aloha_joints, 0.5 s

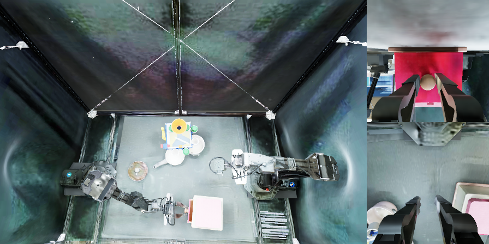R joints -4 -32 28 0 93 -4, 12 -278 234, 1 0 -100, -100 0 -1, 21. L joints -27 28 34 -31 -46 16, -164 -37 53, -7 -95 -31, 100 -7 0, 21. Camera -188 -37 1241, 41 1 -91, 1 -100 -1
[-0.467, 0.484, 0.592, -0.541, -0.810, 0.271, 0.36, -0.077, -0.551, 0.485, 0.008, 1.621, -0.068, 0.35]

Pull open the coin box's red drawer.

[-0.536, 0.396, 0.782, -0.578, -0.903, 0.232, 0.21, -0.077, -0.551, 0.485, 0.008, 1.621, -0.068, 0.37]
